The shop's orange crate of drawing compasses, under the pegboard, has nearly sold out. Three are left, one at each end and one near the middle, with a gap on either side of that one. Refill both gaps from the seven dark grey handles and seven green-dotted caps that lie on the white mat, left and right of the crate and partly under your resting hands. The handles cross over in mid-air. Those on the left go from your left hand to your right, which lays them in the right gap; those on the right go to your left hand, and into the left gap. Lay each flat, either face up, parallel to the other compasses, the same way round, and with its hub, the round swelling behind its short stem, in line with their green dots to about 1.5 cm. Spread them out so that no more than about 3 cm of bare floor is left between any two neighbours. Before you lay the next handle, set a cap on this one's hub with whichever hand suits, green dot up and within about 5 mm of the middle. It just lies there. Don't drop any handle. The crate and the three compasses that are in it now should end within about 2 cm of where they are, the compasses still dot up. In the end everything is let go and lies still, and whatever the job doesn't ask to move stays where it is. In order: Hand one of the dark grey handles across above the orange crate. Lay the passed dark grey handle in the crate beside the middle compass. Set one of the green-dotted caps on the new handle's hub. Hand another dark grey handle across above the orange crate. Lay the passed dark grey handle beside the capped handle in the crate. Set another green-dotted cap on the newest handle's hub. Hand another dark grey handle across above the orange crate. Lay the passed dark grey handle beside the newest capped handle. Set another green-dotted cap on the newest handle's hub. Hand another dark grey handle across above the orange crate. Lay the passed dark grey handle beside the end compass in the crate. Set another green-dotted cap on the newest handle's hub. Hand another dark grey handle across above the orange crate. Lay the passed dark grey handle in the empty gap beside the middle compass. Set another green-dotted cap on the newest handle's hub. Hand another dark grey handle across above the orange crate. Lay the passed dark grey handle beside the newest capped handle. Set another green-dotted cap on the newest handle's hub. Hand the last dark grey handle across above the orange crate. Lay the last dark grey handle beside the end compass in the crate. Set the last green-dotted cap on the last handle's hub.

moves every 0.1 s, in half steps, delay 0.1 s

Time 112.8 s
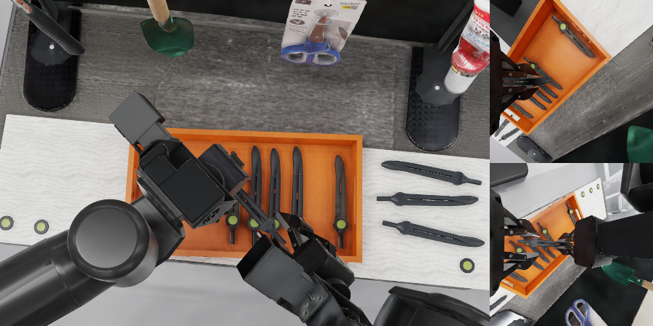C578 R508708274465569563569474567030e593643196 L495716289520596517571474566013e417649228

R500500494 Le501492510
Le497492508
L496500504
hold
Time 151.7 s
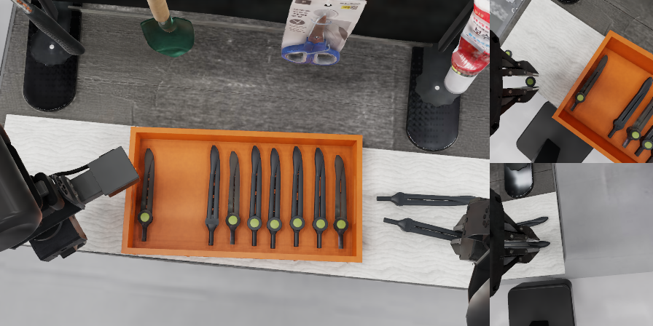C578 R575728274500600507482507402013e593644193 L440726275499600499550500413020e395623240

R506466500514468499490 L557466506502522498490
R508470501512464497490 L565482506500522498490
R504474504510462497490 L568494503500522500490
R503474508510462499490 L567498508500522500490
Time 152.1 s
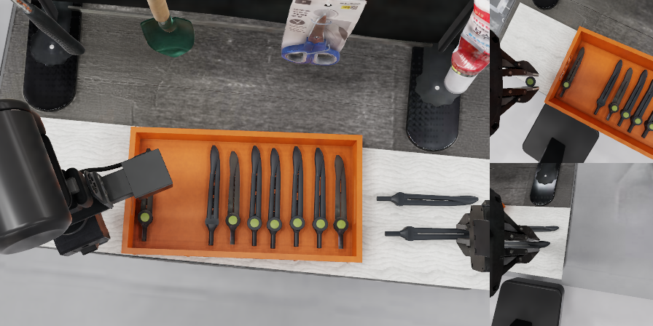C578 R574722274497599516507516402013e599639189 L452721276500600500536500407020e401621244

R499476514510462499490 L565500506500522500490
R499480520510462497490 L565498508500520502490
R498486526508462497490 L567498506500520502490
R498490528506462500490 L567498508500520500490
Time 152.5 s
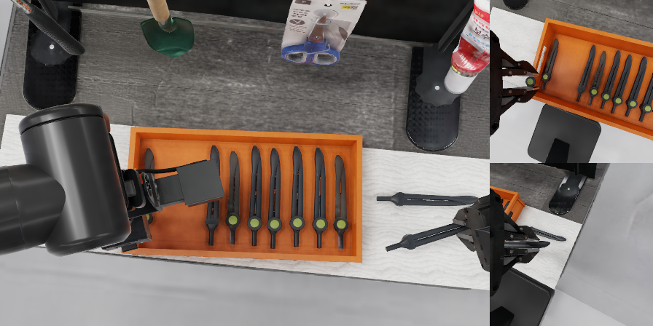C578 R572719277492598520535522409013e603635190 L466721277500600500522500402020e412620249

R496490530506462500490 L567500508500520500490
R498492530504466500490 L561502508502520500490
R499494522502478500490 L538502503502512500490
R497494520502482502490 L526504502500510502490
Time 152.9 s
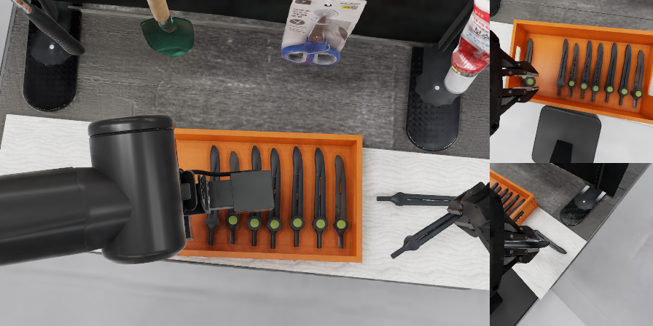C578 R571718282486597520555524420013e603633195 L478721278501600500510500400020e422619252

R493496516502480502490 L528506504500510502490
R495496518502482500490 L532506504500510500490
R495494516502484500490 L524506502500508500490
R497496512502490502490 L512504503
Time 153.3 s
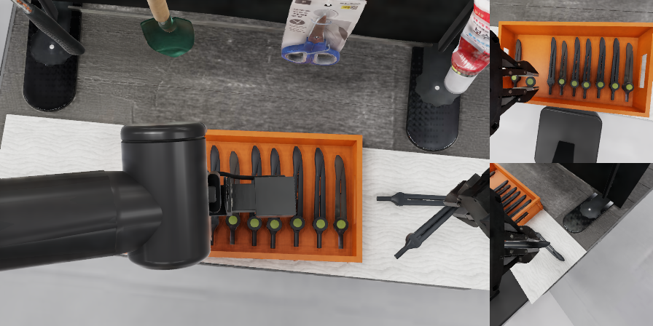C578 R569717284483597519565526428013e602632199 L483722279500600500503500400020e428619252

R500496506 L510504501500504500490
L510504501
L514506501500504500490
L514506501500506500490
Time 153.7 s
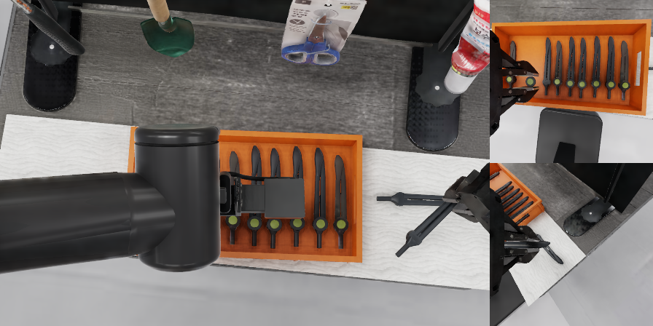C578 R569717285482596519566527429013e602632200 L486723280500600500500500400020e431619252

L512508499
L510504501e508512495
L506502500
L504504494
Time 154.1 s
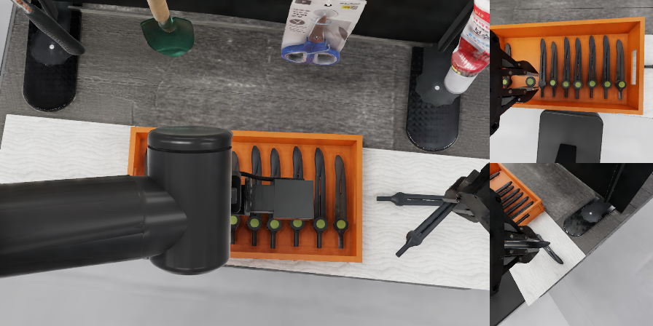C578 R569717285482596519566527430013e602632200 L488724280500600500498500400020e432620252

L500502496
hold
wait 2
L500518498
L502534496
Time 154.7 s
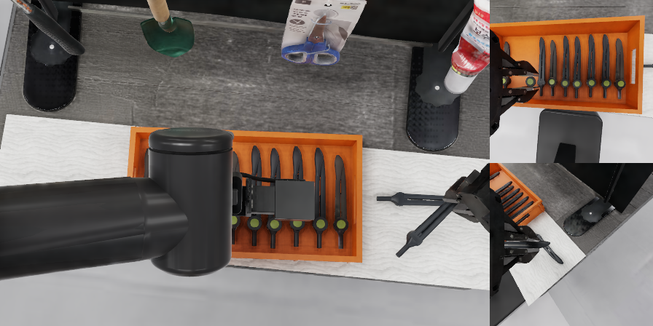C578 R569717285482596519566526430013e602632200 L488725280500600500499500400020e433621251

L500538494
L500534494
L498524498
L498518498
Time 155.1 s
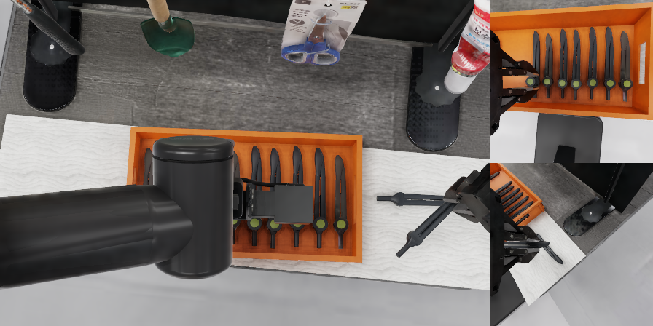C578 R569717285482596519566526430013e602632200 L488731279500600500499500400020e435624250

L500510500
L500508498e497516492
L500504498e495516492
L502504494
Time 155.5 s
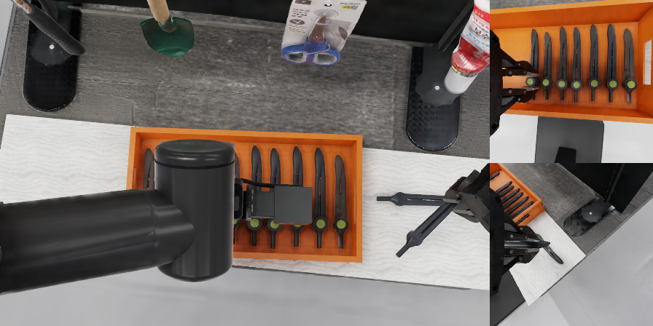C578 R569717285482596519566526430013e602632200 L487733280500600500499500400020e435626249

L504502496
hold
hold
hold
R486500503 L500500500500500500514
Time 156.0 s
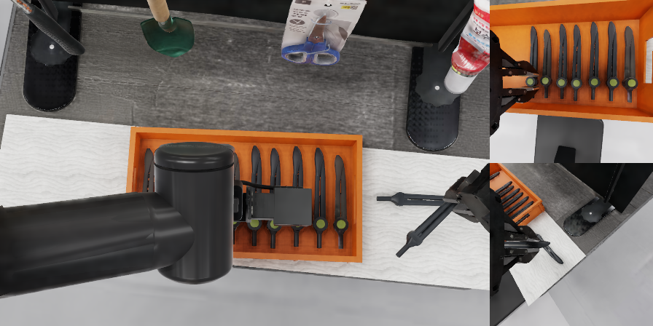C578 R569717285482596519566526430013e601632200 L488733279500600500499500400020e435627248

R472500504 L500502500500500500511
R448500503 L500500500500500500508
R438502502
R428504501 L500490500
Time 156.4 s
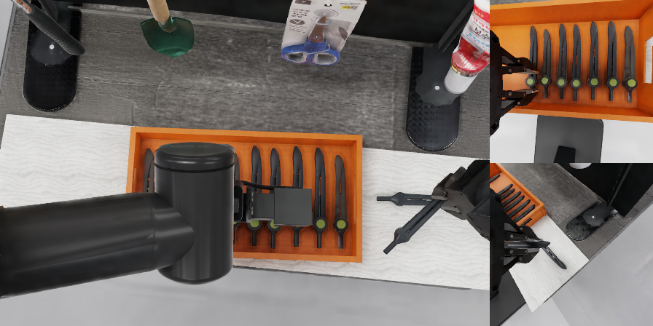C578 R562716286482596520566526429013e599634201 L488733279500600500499500400029e434627248

R428502503 L500482500e488502499
R424502503 L500468502502500498500e478498501
R426502503 L502460498502498496500
R424502501 L504462500509488485500
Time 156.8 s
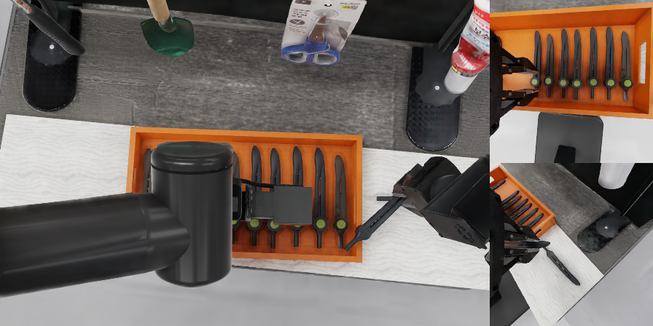C578 R549717287483597520566526429013e595638203 L487728279500600500499500400029e430628248

R426500501 L504466504518480477500
R424500501 L499474492518476475500
R424500503e455530513 L503476486516476473500
R424500505e453530513 L503476486516476473500
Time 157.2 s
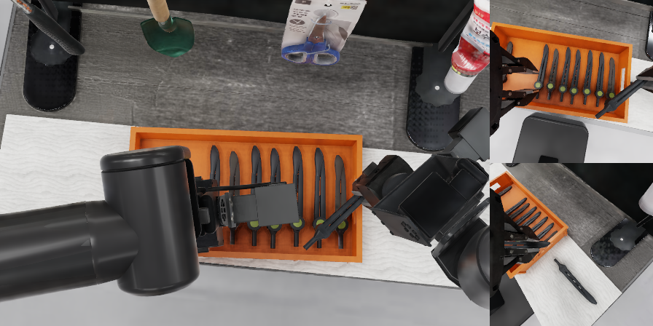C578 R536716288483597519566526430013e588642206 L488721280516597517516514402029e417632243

R422500505 L501478484516476475500
R426500503 L503478480516476475500
R426500503 L503478480516476473500
R426500505 L501478480516476473500
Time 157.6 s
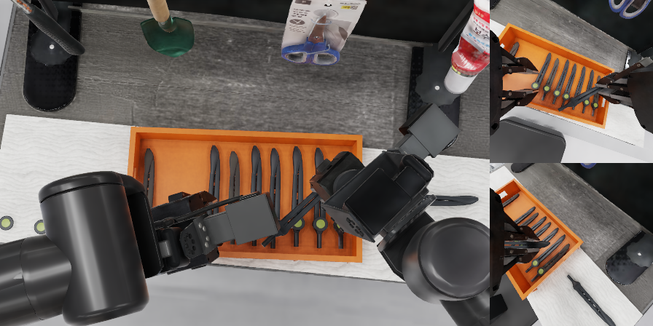C578 R522716288482596519566526429013e580646208 L489716279529589534536523410029e406640233

R432500505 L499482480516478477500
R454500503 L499490484509488485500
R462500503 L501492484507490487500
R466500502 L500486494511488487500
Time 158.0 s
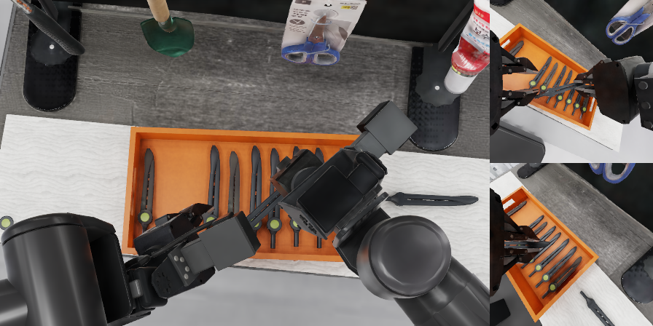C578 R512716289482596519566526429013e573648211 L489712277535581546550526417029e399645223

R462500501 L499492488509488487500
R470500502 L499492490507490489500
R482500501 L499496492504494494500
R484500501 L500494494504494494500
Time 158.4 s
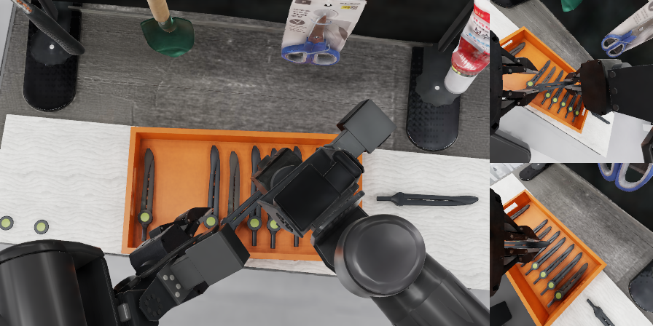C578 R507716289482596519566527430013e570649212 L489711275538576553557526422029e396647218

R486502501 L500490496507492491500
R482500501 L499492492507492491500
R482500501 L499494492507492491500
R482500501e493492515 L500492494507492489500
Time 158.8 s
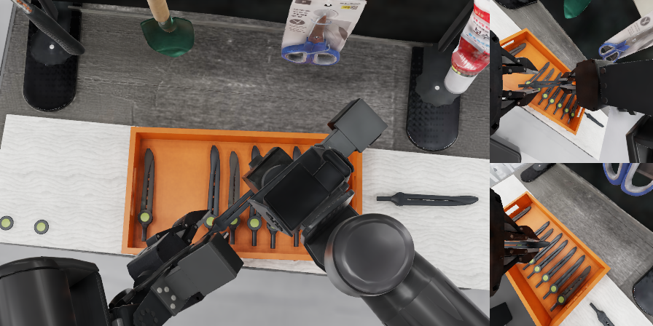C578 R504716290482596519566527430013e568649213 L489709274539571559563526427029e394648214

R486500501e497490514 L497494492504494494500
R496500502 L498498494
hold
hold
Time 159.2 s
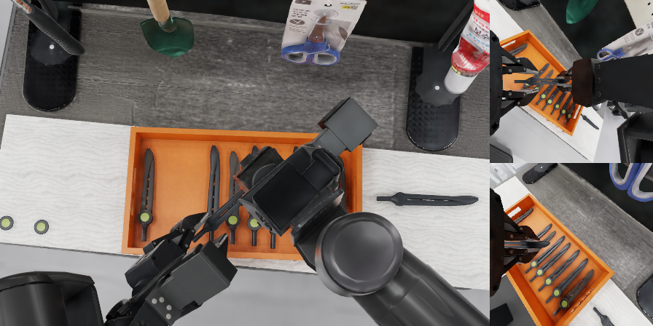C578 R502716290482596519566527430013e568648215 L488708274539569561566526429029e394649212

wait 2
L511510513
L522522527502498500500
L522526533
L520526527
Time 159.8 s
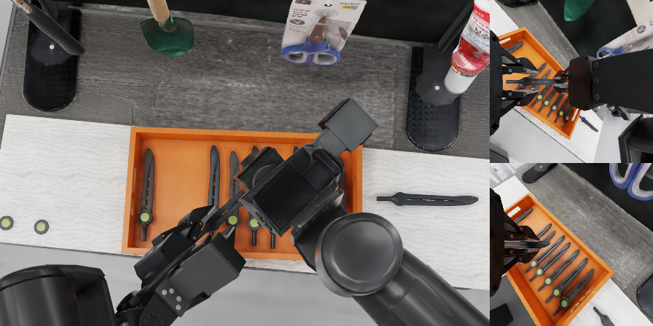C578 R502716290482596519566527430013e568648215 L492711277539568562566526430029e397650213

L514520525
L511516521
Re505492510 L509510515
Re505490512 L507508512
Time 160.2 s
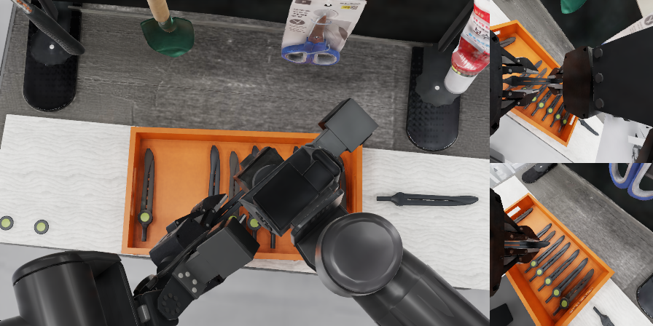C578 R502717289482596519565526429013e568648215 L494714281539568562566526430029e401652215

R500496502 L503504508500498500476
R498496502 L498502504500498500476
L498500502500500500484
L498502500500500500494
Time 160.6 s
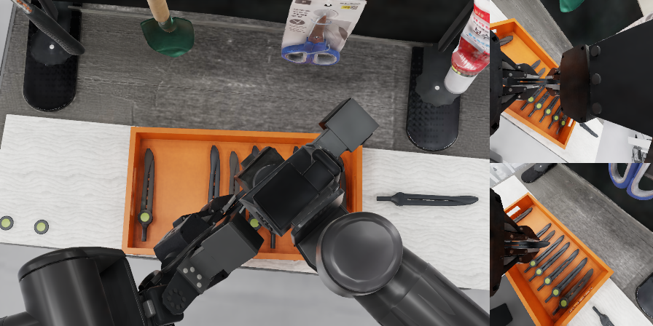C578 R503716290482596519566526430013e569647215 L495715282538568562567526430012e402652216

L498502500500500502494
L498502500500500502494
R498500500498500500520
R498500500498500500520
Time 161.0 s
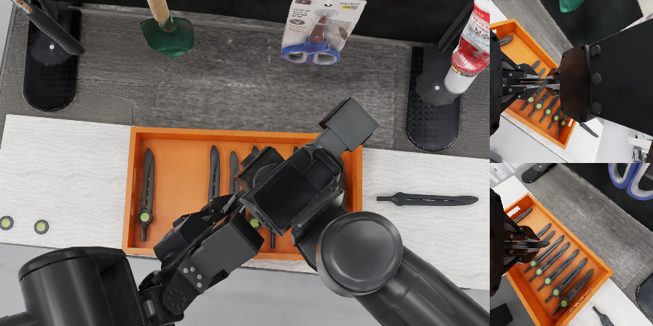C578 R503716290482597519566526429015e569647216 L495715282538568562567526430012e402652216

R498500500500500498516
hold
R510494503 L490502497500496498490
R521484511 L480502493500490496490
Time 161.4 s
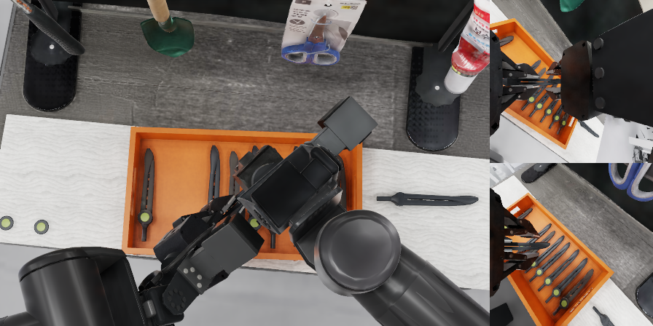C578 R502716290482597518566526430030e569646216 L494715282538568563567527431012e402652215

R543482517500506500495 L478506495495480492490
R557486516498514498495 L480508501495472488490
R571498507496520496500 L480510507495466488490
R570504499496520498500 L480516505493466488490
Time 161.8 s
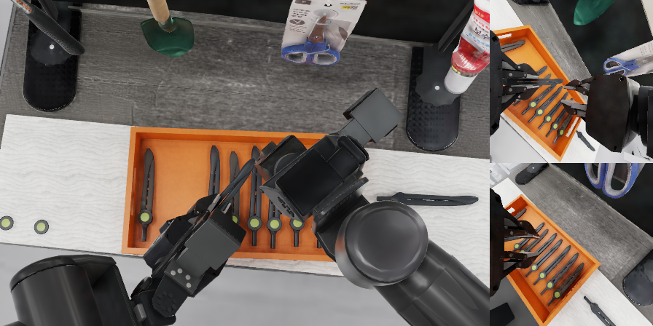C578 R512713292484597519561524424026e573645215 L489716283529567568581521444012e402654210

R572510493494520498500 L483514509493466488490
R574512493494522496500 L481514509493466488490
R572512493494522496500 L483512509493468488490
R570512491494522496500 L481514509495466488490
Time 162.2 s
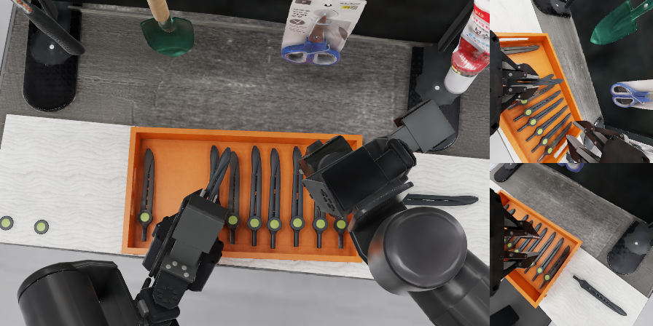C578 R525715291488598517549521415026e578645212 L485719285518568571593512465012e406658205

R544508495496514498500 L488508507497480492490e520516475
R538506495496512498500e520490497 L490510503495484492490e520514477
R542506495496512498500e522488497 L488506507495478492490
R550506499498512496500 L488508505495478492490
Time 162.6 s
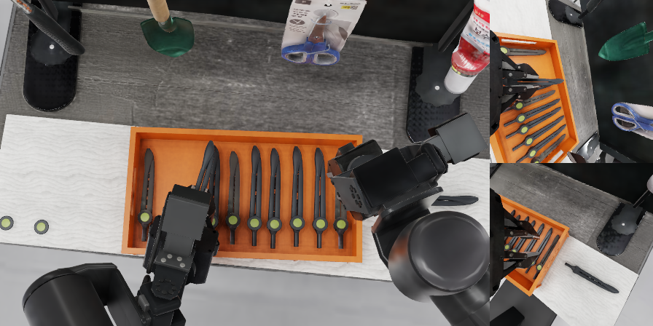C578 R534716290491598515541517410026e581644210 L482720287510569571598506480012e409661200

R530504500500508498500 L496504502498488496490
R522502499498508498500 L494504502498490496490
R522502497498508498500 L494504504498490496490
R524502498498506500500 L492506503498490496490
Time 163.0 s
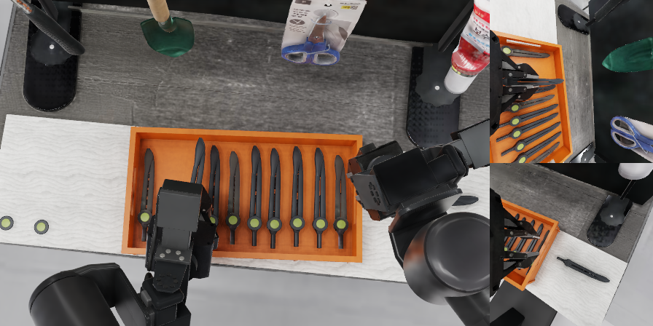C578 R539717290493599514536516408026e584644209 L481721288507570571599503488012e412662199

R522504497498506500500 L496504502500490496490
R522504499498506498500 L496502502500492496490
R520504499498506498500e512490501 L496502500498492498490
R520504499498506498500e512488503 L494502502498492498490
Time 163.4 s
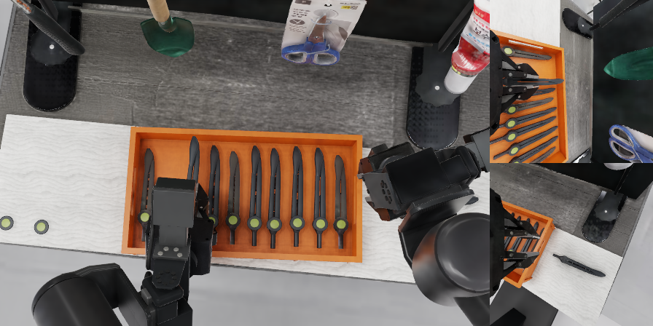C578 R542718290492599513532515407026e585643208 L480722288504570571600501494013e413663198

R520500501 L498504502498494496490
R512500501
R506500500
hold
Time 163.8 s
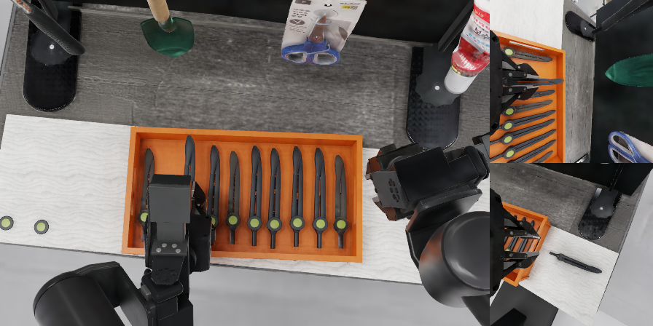C578 R544718290494599513531515406026e586642208 L479722288503571570600500496013e414663197

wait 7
R514502499500506500500 L500516500
R526504498498510500500 L500532500
R542506497496514498500 L500540498
R554508496496516498500 L500536496
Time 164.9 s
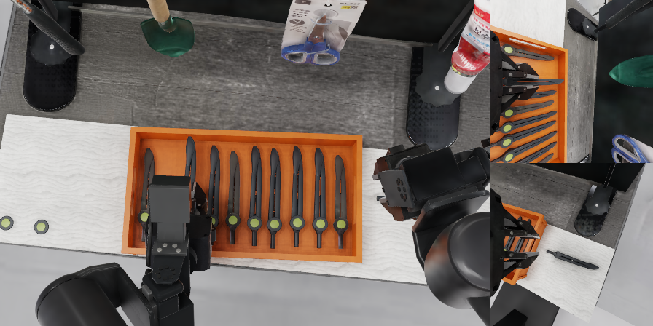C578 R549718289495599512526513404026e587641208 L480727289503571570600499496013e416663197

R562510496496518498500 L500530498
R566512496496520498500 L500526498
R564512496496520498500 L500516498
R564512496496520498500 L500508500
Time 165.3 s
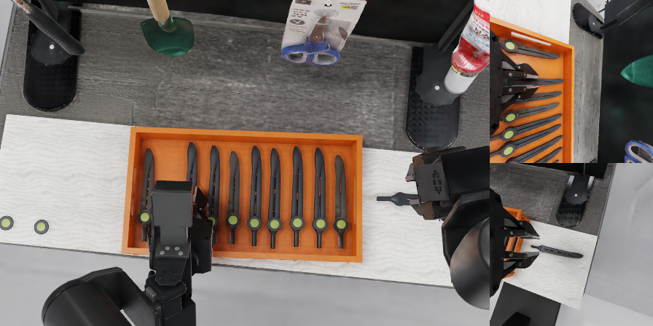C578 R561720288497600510514510401026e589641206 L479732288503571570600499496013e417663197

R562514496494520498500 Le495496512
R560516494494520496500 Le493496515
R548516497496516498500 L498500502502500502514
R538516497498514498500 L498502502502500502508
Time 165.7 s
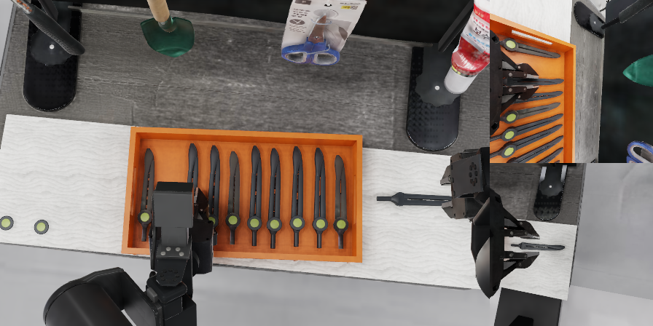C578 R572723288500600506501506400026e590640206 L480732288503571570600499497014e416663198

R522510499498508498500 L498500500500500502506
R506504500
L500492500
L500482500
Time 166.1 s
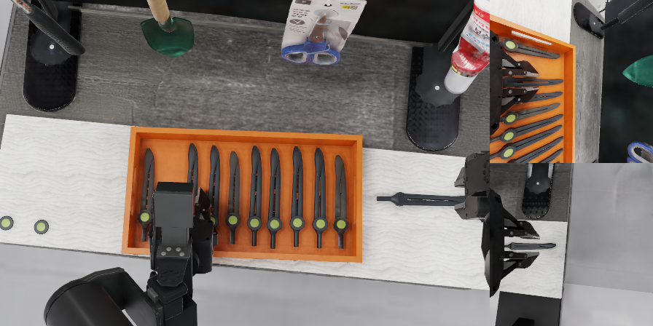C578 R575724287501600505497505400026e590640206 L479732288502571570600500497020e416663199

Re506492504 L502464502500502500510
Re508492503 L502452504498504500510e475490516
R504498502 L490440503490514505508e458480531
L480434501485526511500
